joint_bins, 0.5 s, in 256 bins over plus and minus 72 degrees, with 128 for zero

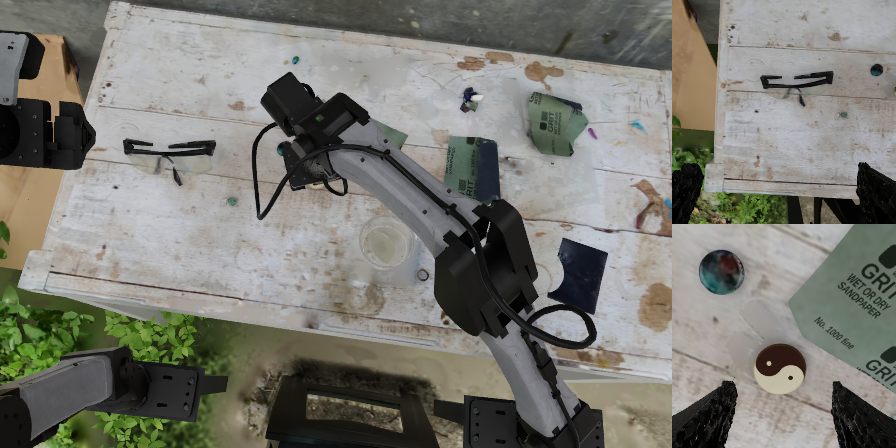R joints 47 140 125 -62 6 25, 375 62 44, 22 8 -97, 35 -94 0, 59. L joints 12 78 99 -84 6 10, 275 355 302, 45 0 -89, 1 -100 0, 94. Camera 41 9 806, 30 2 -95, 10 -99 1

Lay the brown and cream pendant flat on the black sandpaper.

128 129 123 135 128 128 160 128 128 128 128 128 128 255
